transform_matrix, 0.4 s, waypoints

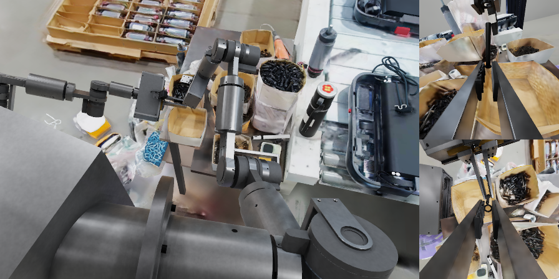R 526 -3 193, 8 37 -93, 99 10 13, 10. L 529 34 126, 36 -88 -31, -93 -30 -22, 9. Camera -103 -368 1079, 48 22 -85, 42 -91 -1
right matrix: -0.137 0.987 0.084 0.526 0.925 0.097 0.366 -0.003 0.353 0.128 -0.927 0.193; gripper: 0.010
left matrix: -0.104 -0.926 0.362 0.529 -0.366 -0.303 -0.880 0.034 0.925 -0.225 -0.308 0.126; gripper: 0.009

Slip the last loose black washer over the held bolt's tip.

right matrix: 0.003 0.996 0.088 0.526 0.912 -0.039 0.409 0.005 0.411 0.079 -0.908 0.191; gripper: 0.006
left matrix: -0.102 -0.926 0.362 0.529 -0.366 -0.304 -0.880 0.034 0.925 -0.223 -0.308 0.126; gripper: 0.004
